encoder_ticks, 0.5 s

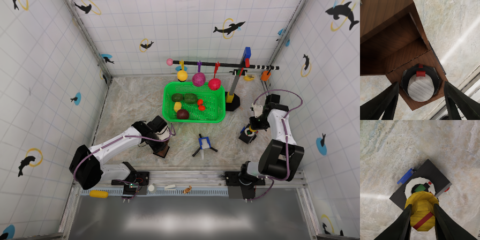R joints -18 78 58 -59 -6 -24, 254 -371 112, 21 2 -98, 11 -99 0, 24. L joints -43 71 47 -55 3 10, 160 147 80, 10 -15 -98, -79 -61 1, 51. Camera -177 1 945, 50 4 -87, 1 -100 -4
1846,2934,2708,1376,1983,1774,24,1558,2861,2578,1418,2080,2159,51

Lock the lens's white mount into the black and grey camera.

1848,2934,2706,1381,1984,1776,12,1549,2873,2571,1430,2067,2146,50
